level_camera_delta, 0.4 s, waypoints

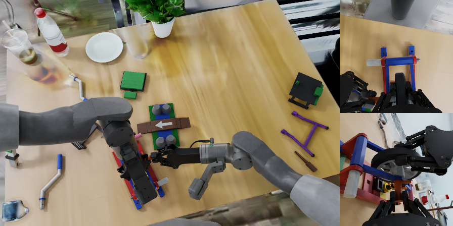R -46 776 219, -98 20 1, -19 -91 38, 14. L -88 754 161, 11 97 -22, -88 -1 -47, 20. Camera 878, 0 90 43, 100 0 0

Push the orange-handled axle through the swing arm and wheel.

R500497502455500476486 L501500501501501499480
